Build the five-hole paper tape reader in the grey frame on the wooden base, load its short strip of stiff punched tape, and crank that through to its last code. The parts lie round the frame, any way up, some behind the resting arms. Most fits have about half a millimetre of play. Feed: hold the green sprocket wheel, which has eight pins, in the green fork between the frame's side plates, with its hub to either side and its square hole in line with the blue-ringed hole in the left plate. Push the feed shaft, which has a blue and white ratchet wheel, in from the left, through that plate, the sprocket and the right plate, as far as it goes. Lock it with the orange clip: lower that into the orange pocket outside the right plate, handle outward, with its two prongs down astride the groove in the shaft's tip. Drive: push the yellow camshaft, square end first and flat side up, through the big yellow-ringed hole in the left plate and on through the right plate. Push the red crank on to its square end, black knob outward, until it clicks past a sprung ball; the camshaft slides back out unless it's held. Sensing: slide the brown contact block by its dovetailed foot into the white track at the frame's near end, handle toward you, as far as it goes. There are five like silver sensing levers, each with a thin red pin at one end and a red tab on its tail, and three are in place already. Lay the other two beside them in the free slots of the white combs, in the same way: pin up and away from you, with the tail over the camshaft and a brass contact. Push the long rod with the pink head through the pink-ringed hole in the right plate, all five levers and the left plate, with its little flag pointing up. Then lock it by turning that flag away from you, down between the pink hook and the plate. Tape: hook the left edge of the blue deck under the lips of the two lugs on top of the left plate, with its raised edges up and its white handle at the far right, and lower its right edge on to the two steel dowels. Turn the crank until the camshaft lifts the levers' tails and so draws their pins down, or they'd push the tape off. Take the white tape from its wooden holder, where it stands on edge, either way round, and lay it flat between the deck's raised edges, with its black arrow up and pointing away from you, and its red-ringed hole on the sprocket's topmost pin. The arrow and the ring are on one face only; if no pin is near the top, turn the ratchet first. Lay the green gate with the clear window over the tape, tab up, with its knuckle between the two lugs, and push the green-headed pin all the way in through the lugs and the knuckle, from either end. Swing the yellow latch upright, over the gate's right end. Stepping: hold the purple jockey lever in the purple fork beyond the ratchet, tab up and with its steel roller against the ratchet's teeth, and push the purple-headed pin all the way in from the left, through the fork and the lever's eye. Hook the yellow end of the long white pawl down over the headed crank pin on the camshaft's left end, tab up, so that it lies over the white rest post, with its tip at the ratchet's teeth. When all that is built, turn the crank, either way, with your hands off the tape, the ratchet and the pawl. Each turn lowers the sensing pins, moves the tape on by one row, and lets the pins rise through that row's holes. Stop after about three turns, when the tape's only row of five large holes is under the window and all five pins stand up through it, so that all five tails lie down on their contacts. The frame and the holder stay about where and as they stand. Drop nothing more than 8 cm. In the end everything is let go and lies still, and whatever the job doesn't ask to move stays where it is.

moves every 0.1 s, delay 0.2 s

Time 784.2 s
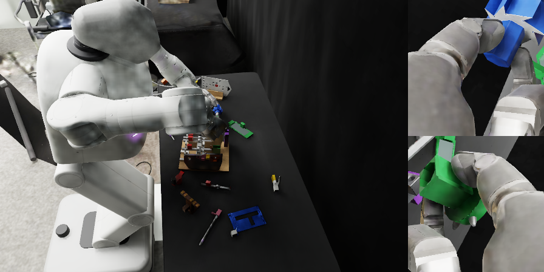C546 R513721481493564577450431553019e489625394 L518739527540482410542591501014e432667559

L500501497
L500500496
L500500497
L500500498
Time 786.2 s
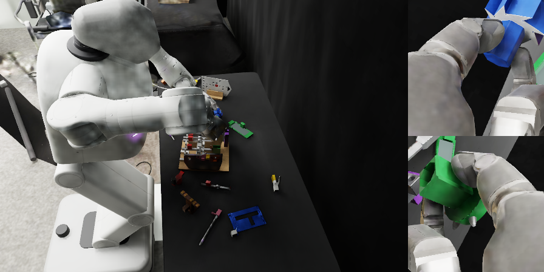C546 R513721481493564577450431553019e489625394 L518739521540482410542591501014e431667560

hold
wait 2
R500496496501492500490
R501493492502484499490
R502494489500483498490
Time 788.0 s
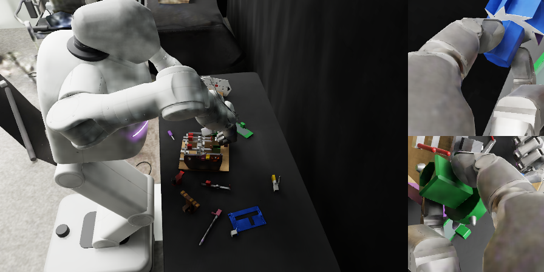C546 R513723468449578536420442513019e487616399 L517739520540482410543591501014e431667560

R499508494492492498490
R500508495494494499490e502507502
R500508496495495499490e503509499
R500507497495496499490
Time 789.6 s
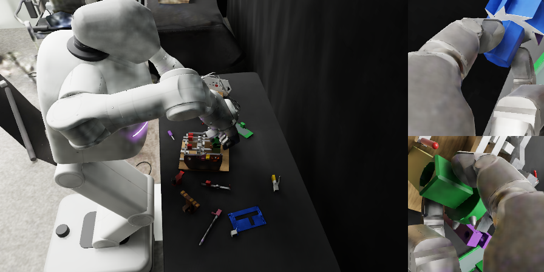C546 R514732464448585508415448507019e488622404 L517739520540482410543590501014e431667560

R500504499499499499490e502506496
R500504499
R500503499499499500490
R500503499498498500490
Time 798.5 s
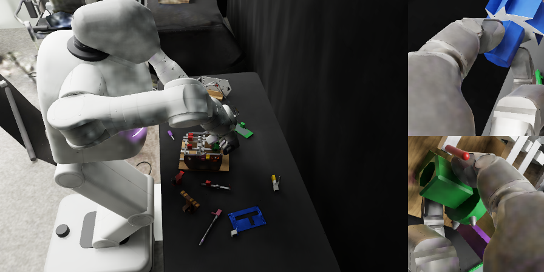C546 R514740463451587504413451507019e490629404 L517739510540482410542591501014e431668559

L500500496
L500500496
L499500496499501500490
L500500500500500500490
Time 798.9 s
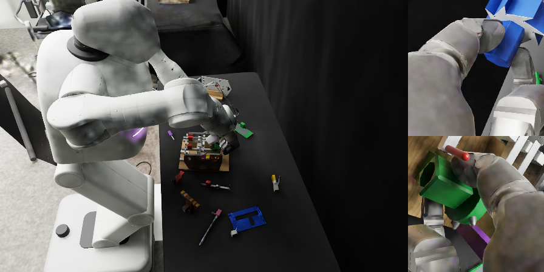C546 R514740463451587504413450506018e490629404 L517739509541482410542591501014e431668559

L500500500
hold
hold
hold
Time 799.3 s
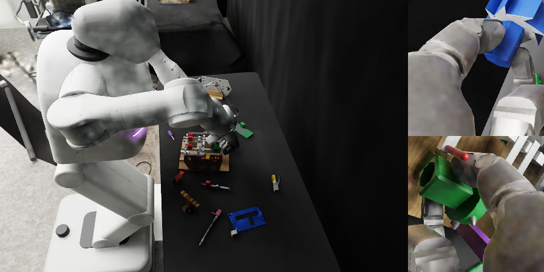C546 R514740463451587504413450506018e490629404 L517739509540482410542591501014e431668559

L500500498
L500500497
L500500497
L500500496
L500500497
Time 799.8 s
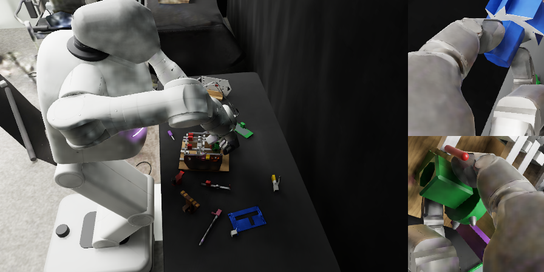C546 R514740463451587504413450506018e490629404 L517739508541482410542591501014e431668559

L500500497500501500490
L500500497
L499500496
L499500496
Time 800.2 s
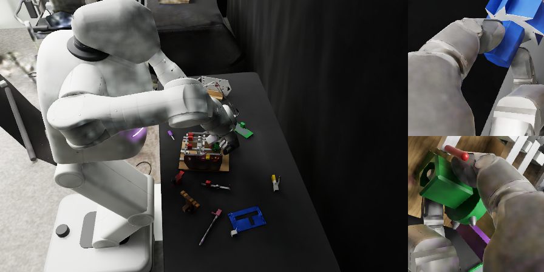C546 R514740463451587504413450506018e490629404 L517740507540482410542591501014e432668559

L500500497
L500500497
L500500497
L500500496
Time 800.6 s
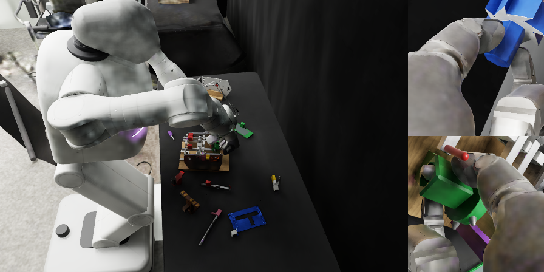C546 R514740463451587504413450506018e490629404 L516739506540482410542591501014e432668559

L500500496
L500500497
L500500497
L499500497
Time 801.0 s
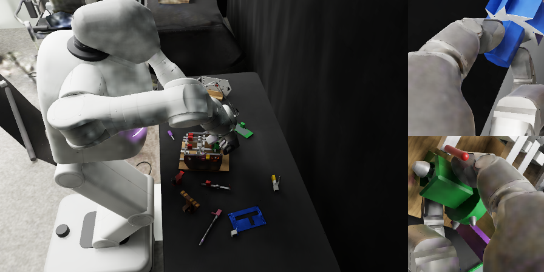C546 R514740463451587504413450506018e490629404 L516739504540482410542591501014e432669559

L499500496
L500500496
L500500497
L500500497
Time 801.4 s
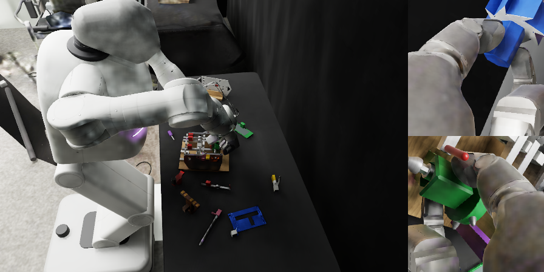C546 R514740463451587504413450506018e490629404 L516739503540482410542591501014e432669558

L500499497
L499499496
L500500496
L500500498
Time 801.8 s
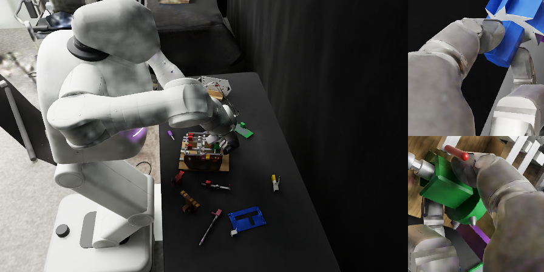C546 R514740463451587504413450506018e490629404 L516739501540482410542591501014e432669558

L500500498
L500500498
L500500497
L500500497
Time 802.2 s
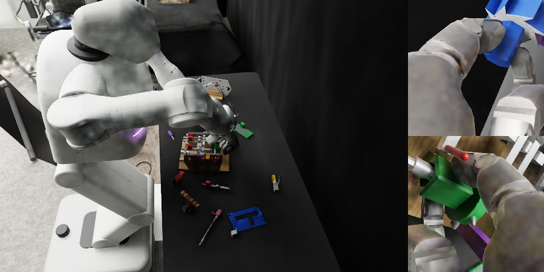C546 R514740463451587504413450506018e490629404 L516739501540482410542591501014e432669558

L499500497
L499500497
L500500497
L500500497
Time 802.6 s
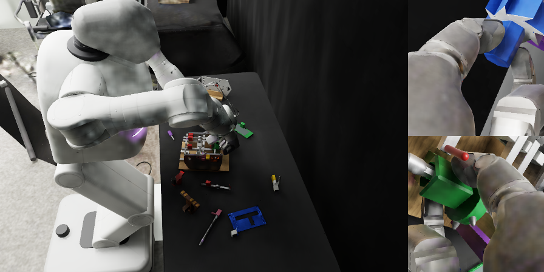C546 R514740463451587504413450506018e490629404 L516739500540482410542591501014e432669558

L500500498
L500500498
L500500497
L500500497
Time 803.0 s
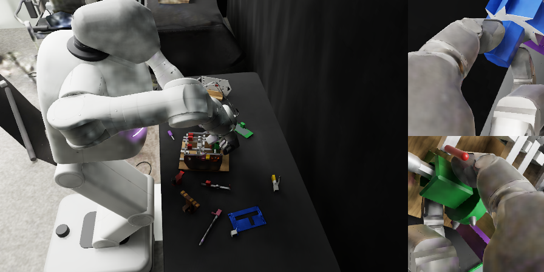C546 R514740463451587504413450506018e490629404 L516739499540482410542591501014e432669558

L500500498
L499500498
L499500497
L500500497
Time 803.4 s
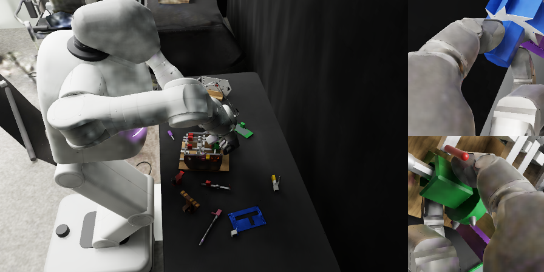C546 R514740463451587504413450506018e490629404 L516739498540482410542591501014e432670558

L500500497
L499500496499500500490
L500500500500500500490
L500500500
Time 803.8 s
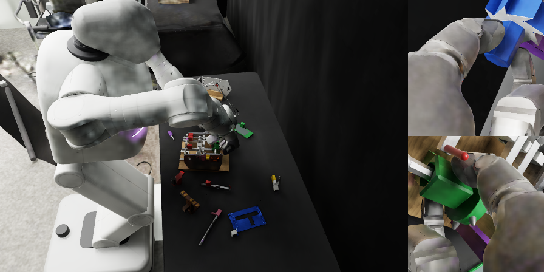C546 R514740463451587504413450506018e490629404 L516740497540482410542591501014e432670557

hold
hold
hold
hold
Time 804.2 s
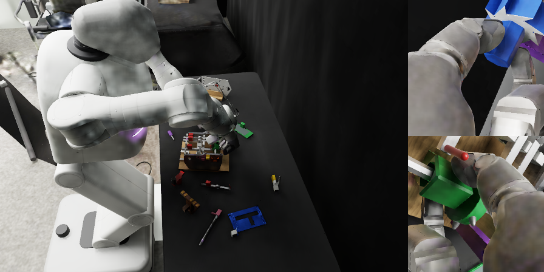C546 R514740463451587504413450506018e490629404 L516740497540482410542591501014e432670557

L500500499
L500500497
L500500497
L500500497499500500490
L499500496
L499499496497501500490
L500500500500500500490
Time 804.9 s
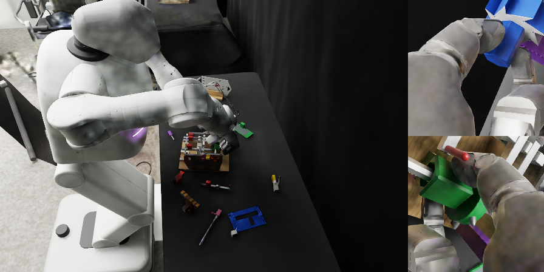C546 R514740463451587504413450507018e490629404 L516740496540482410542591501014e432670557

L500500500500500500490
hold
hold
hold
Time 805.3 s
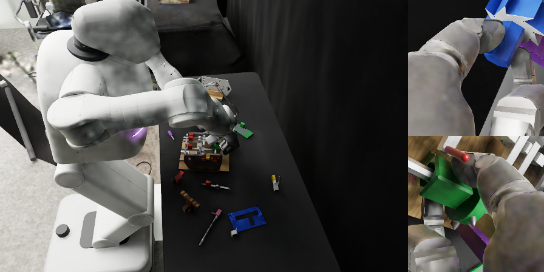C546 R514740463451587504413450507018e490629404 L516740496540481410543590500014e433670557

hold
R500501500
hold
hold
hold
hold
hold
R499501500
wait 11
R499500500
R499499500
hold
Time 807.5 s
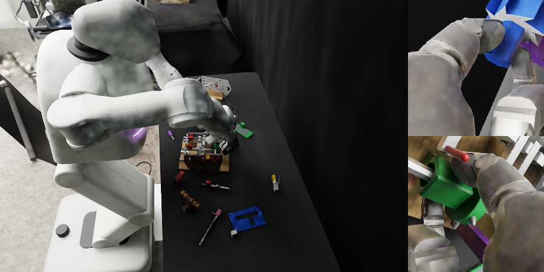C546 R514740463451587504413451507018e490629404 L516740496540481410543591500014e433670557

hold
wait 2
R500501501
hold
hold
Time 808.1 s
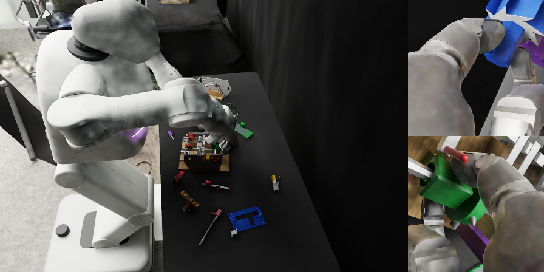C546 R514740463451587504413451507018e490629404 L516740496540481410543591500014e433670557

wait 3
L500500499
L500500498
L500500497
L500500496499501500490
L500500496498501500490
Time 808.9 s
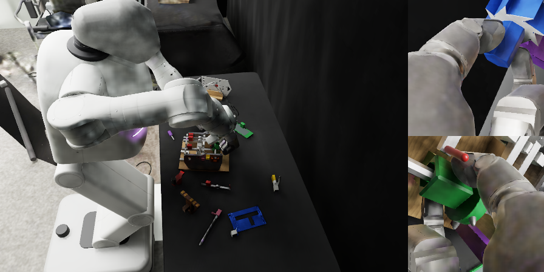C546 R514740463451587504413451507018e490629404 L516740495540481410542591500014e433671557

L500500497
L500500500
hold
hold
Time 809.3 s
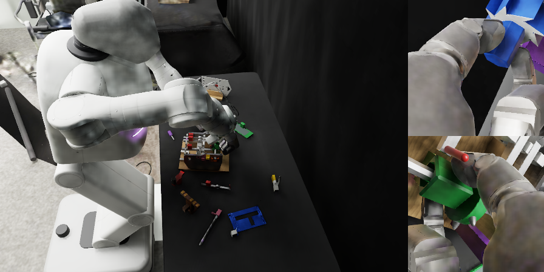C546 R514740463451587504413451507018e490629404 L516740495539480410543590498014e433671556

hold
R500500500
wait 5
R500499500
hold
hold
hold
hold
